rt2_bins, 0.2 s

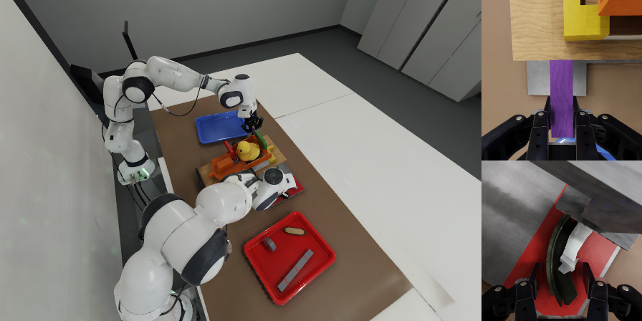R 625 -157 23, 29 19 -94, 54 -84 0, 53. L 674 190 129, 15 -20 -97, -99 -1 -15, 25. Camera 245 -528 951, 26 55 -79, 90 -43 0

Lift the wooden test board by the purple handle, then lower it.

0 127 127 129 128 128 128 103 129 128 122 127 131 128 254
